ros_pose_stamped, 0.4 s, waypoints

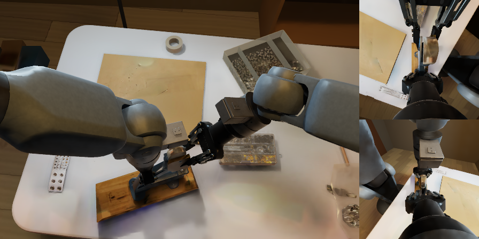R 359 -11 193, -22 61 -76, 93 38 3, 27. L 325 80 125, -4 6 -100, -93 -37 2, 18. Camera 121 -19 925, 43 2 -90, 5 -100 0
right_pose: {position: {x: 0.3587, y: -0.0114, z: 0.1934}, orientation: {x: -0.520, y: -0.782, z: -0.204, w: 0.276}}
right_gripper: {position: 0.0273}
left_pose: {position: {x: 0.3255, y: 0.0804, z: 0.1253}, orientation: {x: -0.827, y: 0.562, z: 0.036, w: 0.014}}
left_gripper: {position: 0.0184}

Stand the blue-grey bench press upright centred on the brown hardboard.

right_pose: {position: {x: 0.3628, y: 0.0012, z: 0.2013}, orientation: {x: -0.565, y: -0.750, z: -0.223, w: 0.263}}
right_gripper: {position: 0.0000}
left_pose: {position: {x: 0.3405, y: 0.0995, z: 0.1323}, orientation: {x: -0.793, y: 0.608, z: 0.036, w: 0.020}}
left_gripper: {position: 0.0000}
